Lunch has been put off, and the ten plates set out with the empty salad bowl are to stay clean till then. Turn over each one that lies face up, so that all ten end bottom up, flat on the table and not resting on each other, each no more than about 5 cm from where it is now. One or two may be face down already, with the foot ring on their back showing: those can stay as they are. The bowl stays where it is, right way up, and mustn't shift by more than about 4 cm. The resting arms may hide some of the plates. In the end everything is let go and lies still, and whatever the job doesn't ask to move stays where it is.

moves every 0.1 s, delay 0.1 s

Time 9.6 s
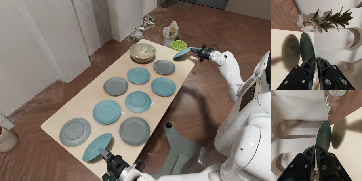C550 R611674508436520574513598485003e651661380 L458674309426520564484402513003e584664274

R502501501 L499502498
R502501501 L499501498
L499501499
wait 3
R502500498500500500540 L502500498500500500540
R503499497500500500540 L503499496500500500540
R506503493497500498540 L508503493498500498540e507498482
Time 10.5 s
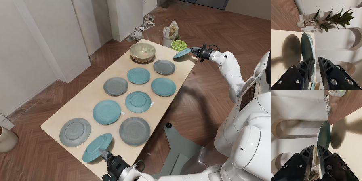C550 R612675507436521574514598484034e653660379 L458675308426522563483402514034e584664272

R508508489495499496522e517498492 L511508491496500495521e509497477
R509518487489499490508e520496496 L513520491489501488508
R510529487484499483500 L512526492485501484500
R504529494484499484500 L506528497486501484500
R499532500485499486500 L500532502487501485500
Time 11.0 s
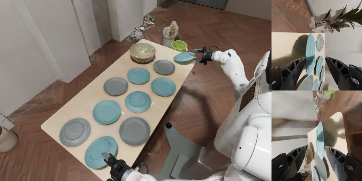C550 R617686502442547566531588464055e657659379 L464686303433548557464412531055e585663267

R495527504490499491500 L497527506491501489500e482500496
R495521505494500494500 L496522506495501493500e486499497
R496514503497500497500 L498516504497501497500
R496507502 L499510502
R498502501 L499502502
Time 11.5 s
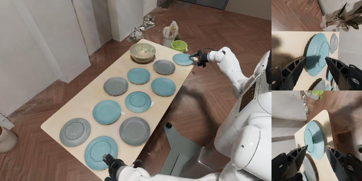C550 R616700502450564558542577451055e656657385 L463699304442565549451424543055e578663265

R497499501 L500500502
R497498501 L500498502
R497498501 L500498502
R498498501 L499498502
R498498500 L499497502
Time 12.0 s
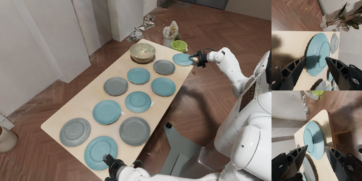C550 R616700502450564558542577452055e656657385 L463700304442565549451424543055e579663265

R498498500 L500498502
R498498500 L500498502
R499498501
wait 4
R504499495 L503500498
R509498490 L506500495
R518491480 L511497489
